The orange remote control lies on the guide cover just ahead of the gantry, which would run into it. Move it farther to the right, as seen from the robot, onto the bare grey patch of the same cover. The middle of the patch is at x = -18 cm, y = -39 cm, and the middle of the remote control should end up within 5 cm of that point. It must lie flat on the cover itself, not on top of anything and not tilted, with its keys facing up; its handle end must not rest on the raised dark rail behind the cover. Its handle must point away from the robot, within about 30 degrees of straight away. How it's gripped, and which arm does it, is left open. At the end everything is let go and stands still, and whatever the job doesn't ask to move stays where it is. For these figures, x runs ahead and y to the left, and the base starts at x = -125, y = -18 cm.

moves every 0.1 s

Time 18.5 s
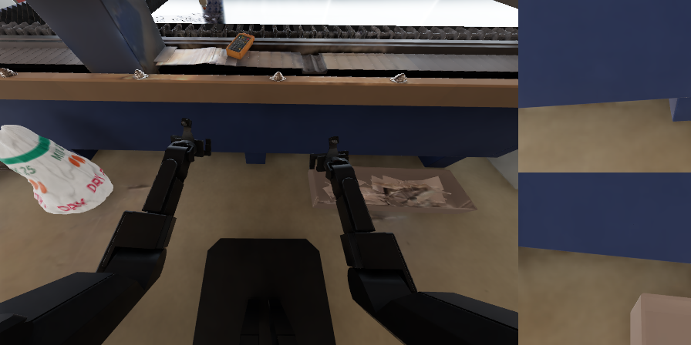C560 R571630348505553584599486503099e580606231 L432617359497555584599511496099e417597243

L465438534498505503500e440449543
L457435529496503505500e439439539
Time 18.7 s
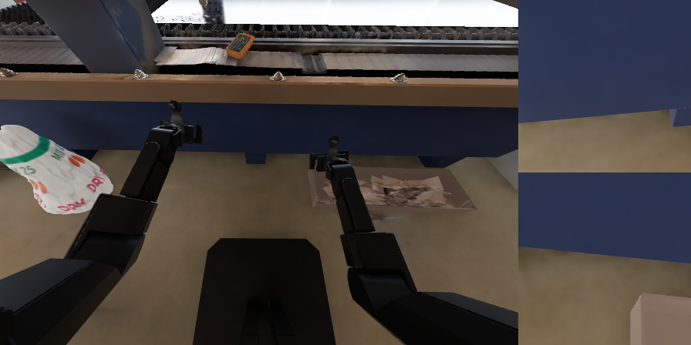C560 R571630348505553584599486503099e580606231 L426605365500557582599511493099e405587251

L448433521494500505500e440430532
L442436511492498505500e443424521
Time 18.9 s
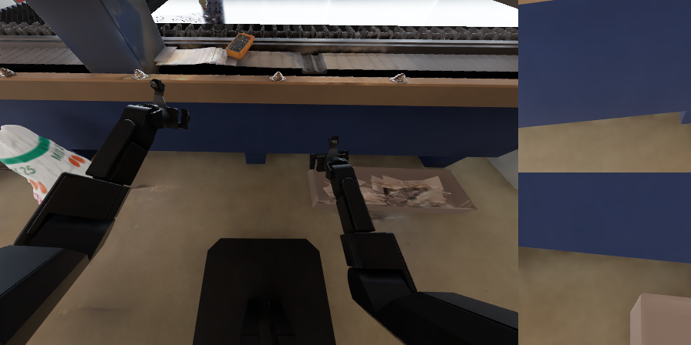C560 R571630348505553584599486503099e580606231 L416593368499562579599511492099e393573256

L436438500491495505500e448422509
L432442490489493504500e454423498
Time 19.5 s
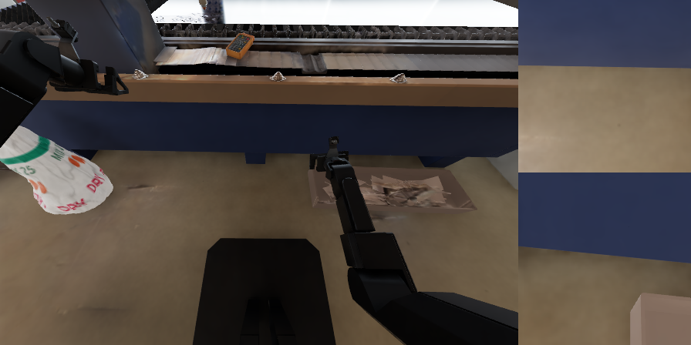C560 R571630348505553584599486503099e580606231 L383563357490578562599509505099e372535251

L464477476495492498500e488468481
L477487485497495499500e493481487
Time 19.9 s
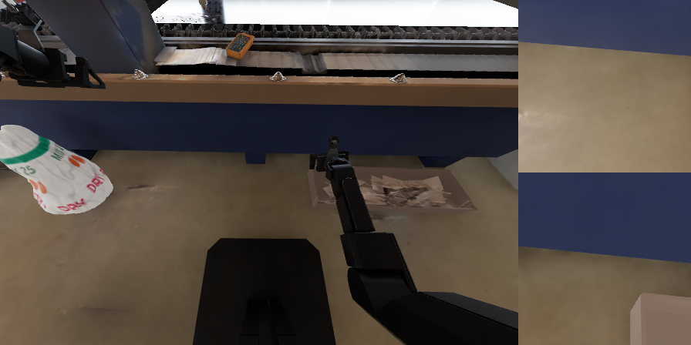C560 R571630348505553584599486503099e580606231 L376558352488580559599508510099e370528247

L498500499
L497500499
L497500499
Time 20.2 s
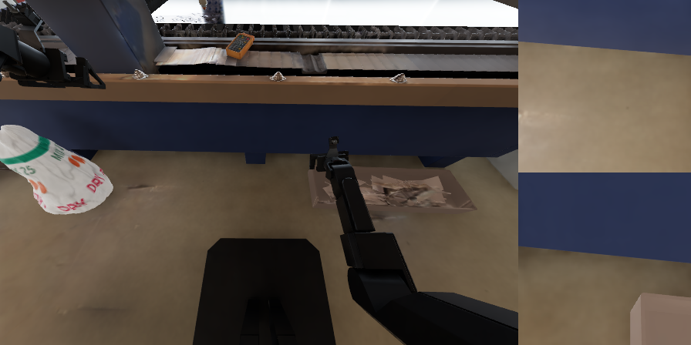C560 R571630348505553584599486503099e580606231 L376558352488580559599508510099e370528247

L497500499
L497499499
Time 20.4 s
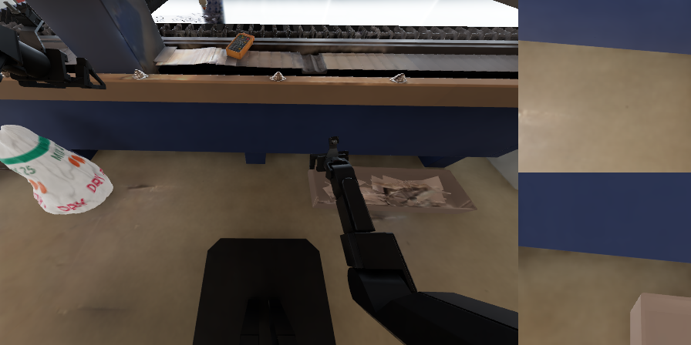C560 R571630348505553584599486503099e580606231 L376559352488580559599508510099e370528247

L497499498
L498499499
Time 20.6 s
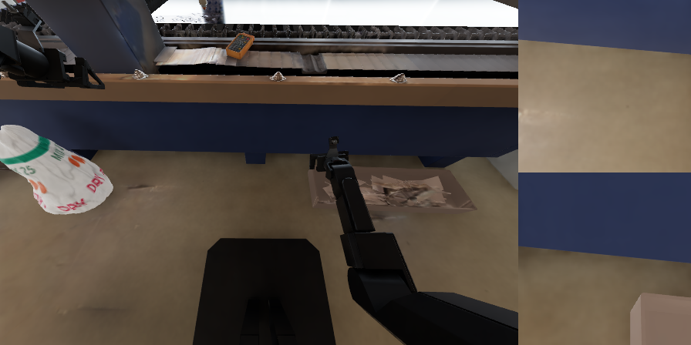C560 R571630348505553584599486503099e580606231 L375558352488580559599508510099e370528247

hold
hold
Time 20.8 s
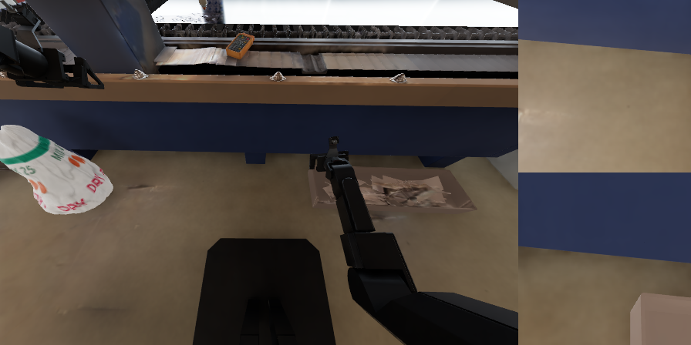C560 R571630348505553584599486503099e580606231 L375558352488580559599508510099e370528247

B505501495
B509502490
B514504486
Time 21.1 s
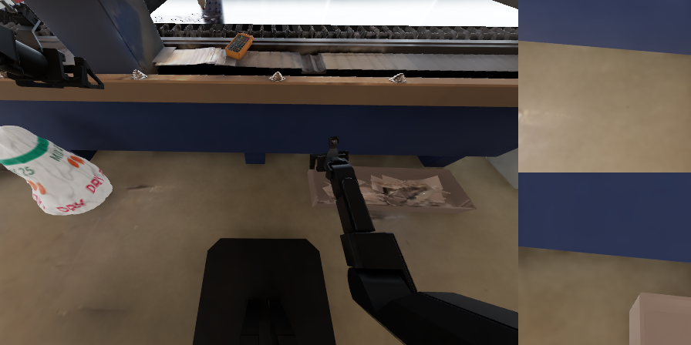C560 R571630348505553584599486502099e580606231 L376558353488580559599508510099e370528248

B518505484
B520506483
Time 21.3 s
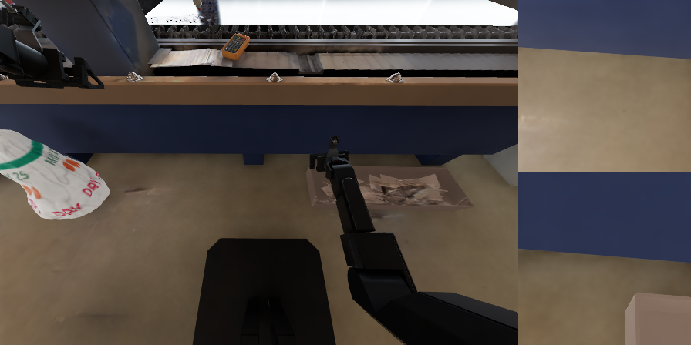C560 R572632352506553584599486501099e580608234 L376560358488580559599508509099e369530254

B520506483
B520506483
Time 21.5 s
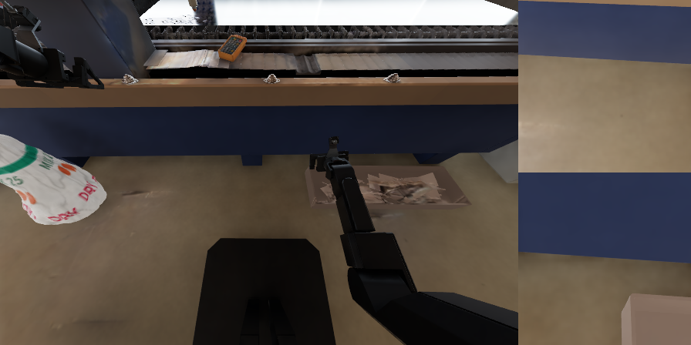C560 R570629350506553584599486501099e578605232 L375557357488580559599508509099e368527252

B520506483
B520506483
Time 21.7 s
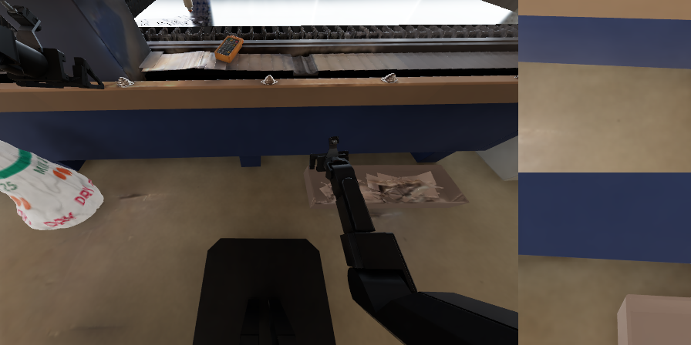C560 R573631349506553584599486502099e581607231 L377560354488580559599508509099e371529250

B520506483
B520506483
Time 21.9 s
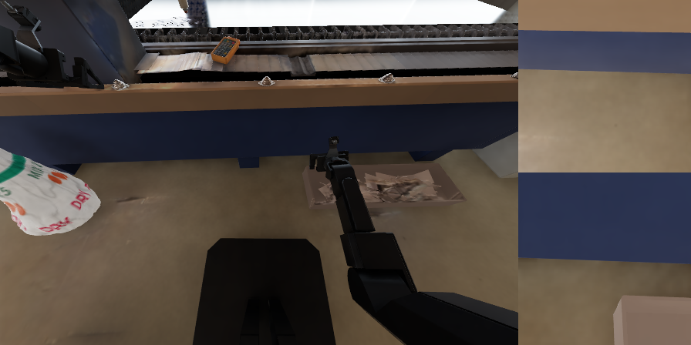C560 R572629349507553584599486500099e579605231 L377557357489580559599508508099e369527252

B520506483
B520505483
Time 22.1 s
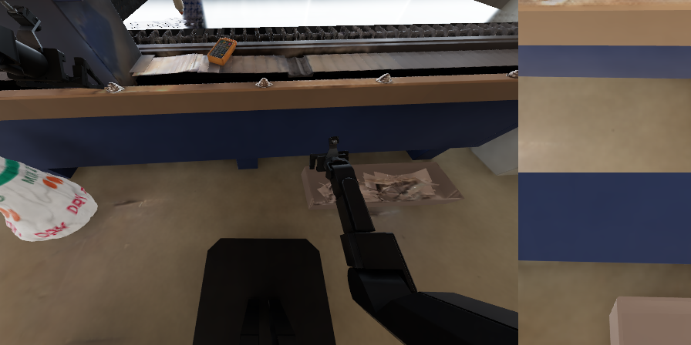C560 R571631347507553584599486500099e577607229 L375559355489580559599508508099e367529250

B520505483
B520506483
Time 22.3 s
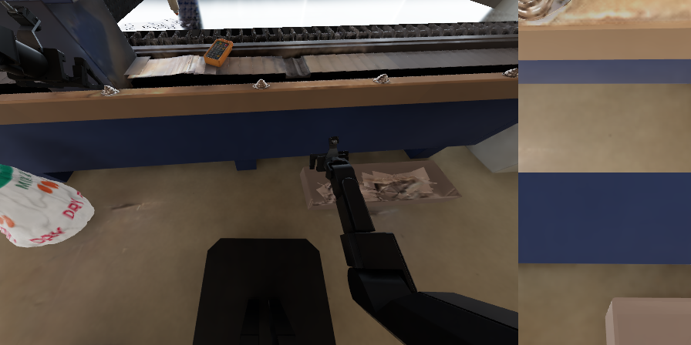C560 R573635349506553584599486502099e581612231 L377564355488580559599508509099e370533250

B520506483
B520506483
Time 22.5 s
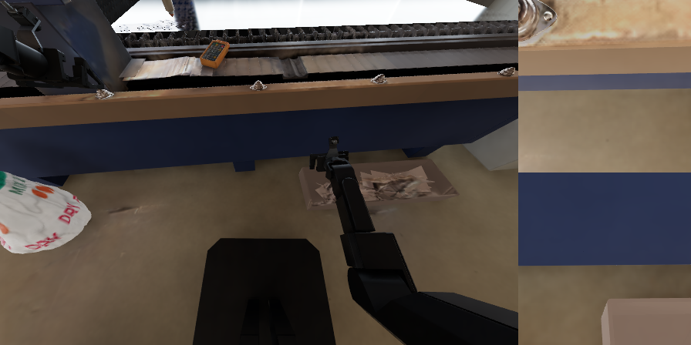C560 R571630349506553584599486501099e579606232 L376559356488580559599508509099e369528251

B520506483
B520506483
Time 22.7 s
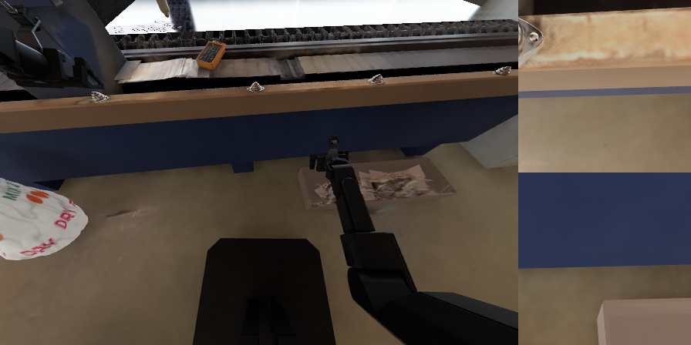C560 R569634350507553584599486501099e576610232 L373562358489580559599508508099e366532253

B520506483
B519506483
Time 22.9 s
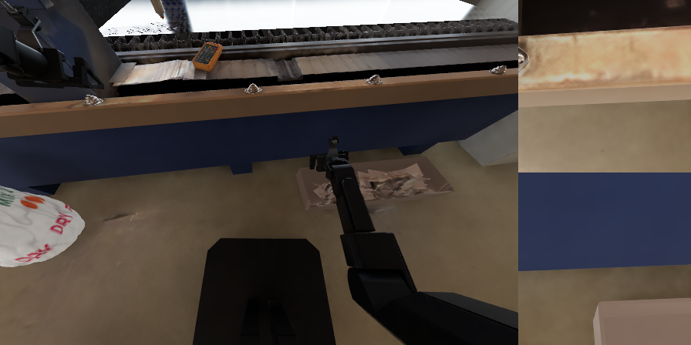C561 R569633347506553584599486501099e577609229 L374562354489580559599508509099e366531249

B519506483
B519506483
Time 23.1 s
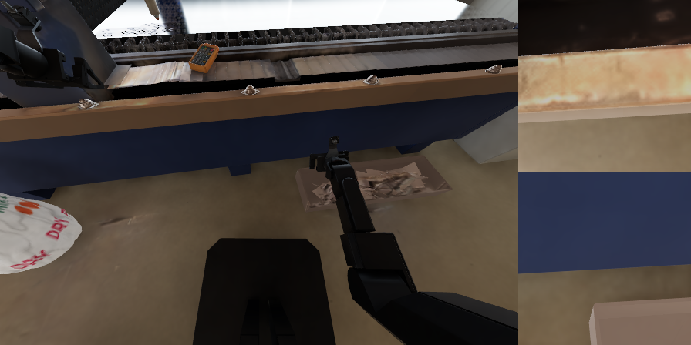C560 R571631347506553584599486501099e579607229 L376559354489580559599508509099e368528249

B520506483
B520506483
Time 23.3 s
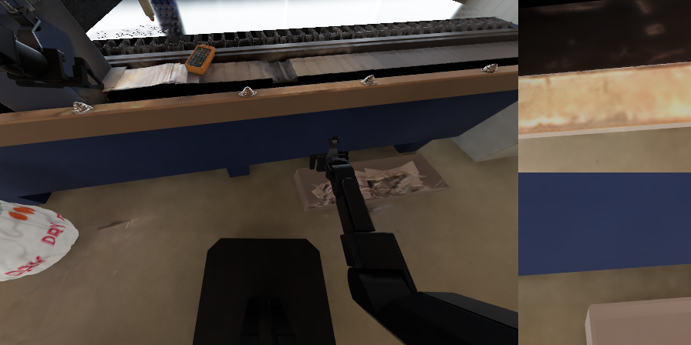C561 R573631347506553584599486501099e580607229 L377560354489580559599508509099e370529249

B520506483
B520506483
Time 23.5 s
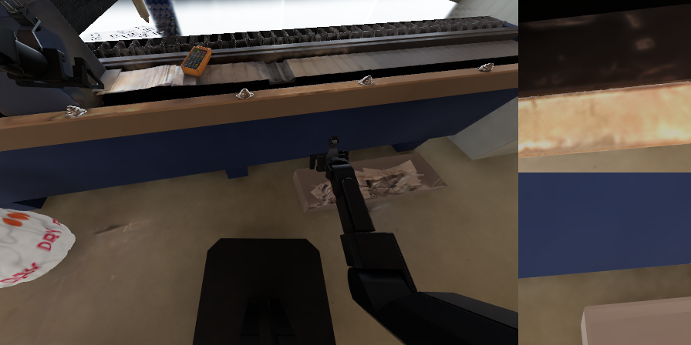C560 R572630350506553584599486501099e580606233 L376558356488580559599508509099e369528251

B520506483
B520506483
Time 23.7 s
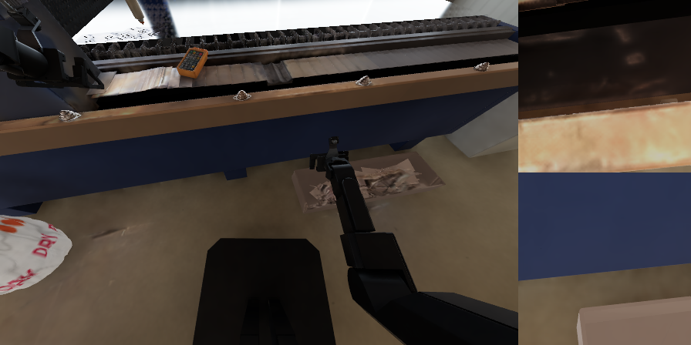C561 R573630347507553584599486501099e580606230 L377559355489580559599508509099e370528250

B520506483
B520506483
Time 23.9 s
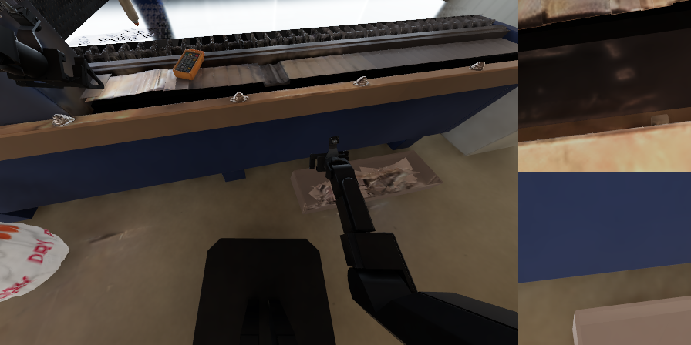C560 R573633351506553584599486501099e580609233 L377562358489580559599508509099e370531253

B520506483
B519506483
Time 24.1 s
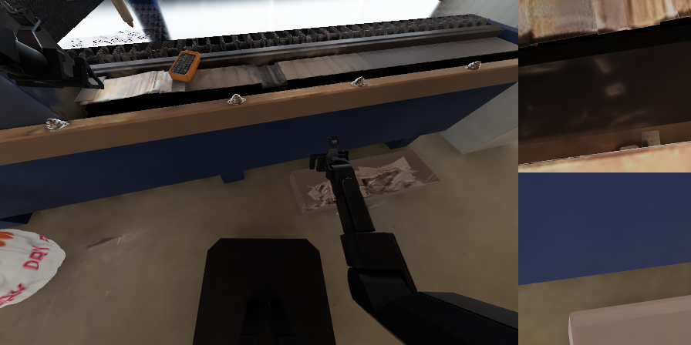C560 R570630350506553584599486501099e578606232 L375559356488580559599508509099e368528251

B519506483
B519506483
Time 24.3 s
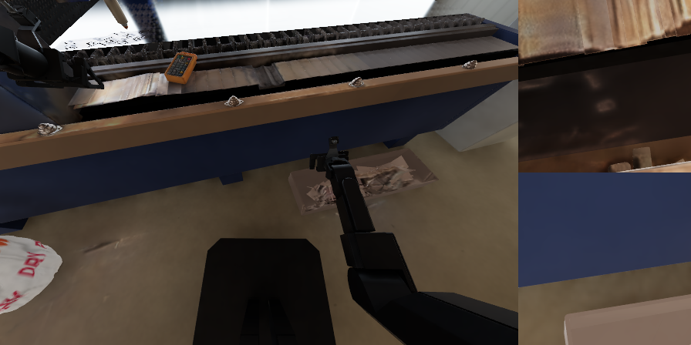C560 R572632351507553584599486501099e579608233 L377560358489580559599508508099e369530254

B519506483
B520506483
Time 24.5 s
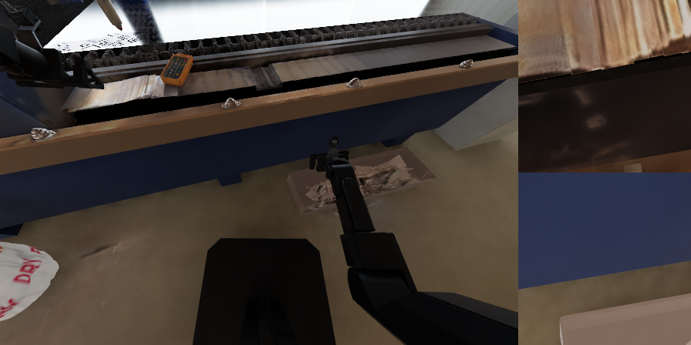C560 R572630348506553584599486502099e580606230 L376558354488580559599508509099e369528249

B520506483
B520506483
